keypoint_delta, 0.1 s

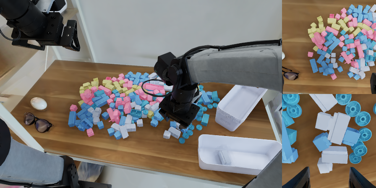R 82 492 333, -5 100 8, 80 8 -59, 47. L -231 244 414, 7 88 47, 99 0 -14, 98. Camera 559, -4 73 68, 100 6 0

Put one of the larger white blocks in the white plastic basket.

R500506502497502497505500492 L500500500
